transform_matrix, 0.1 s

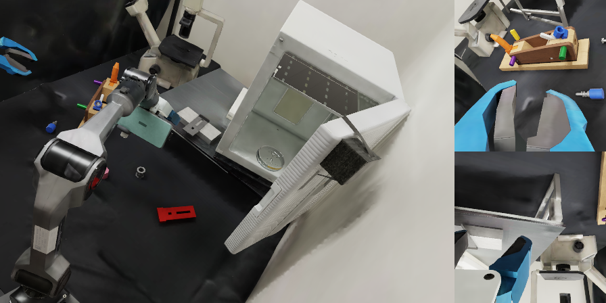R 532 -144 217, 64 11 -76, -18 98 0, 69. L 365 252 200, 78 -40 -47, -61 -63 -48, 29. Camera -174 -509 867, 74 13 -66, 47 -80 37
right matrix: -0.749 -0.180 0.637 0.532 -0.140 0.984 0.113 -0.144 -0.647 -0.005 -0.762 0.217; gripper: 0.069
left matrix: 0.108 -0.612 0.783 0.365 -0.662 -0.632 -0.403 0.252 0.741 -0.475 -0.474 0.200; gripper: 0.029

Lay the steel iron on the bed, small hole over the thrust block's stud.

right matrix: -0.758 -0.110 0.643 0.534 -0.087 0.994 0.067 -0.186 -0.647 -0.005 -0.763 0.218; gripper: 0.070
left matrix: 0.108 -0.613 0.783 0.365 -0.662 -0.632 -0.403 0.252 0.742 -0.475 -0.474 0.200; gripper: 0.030
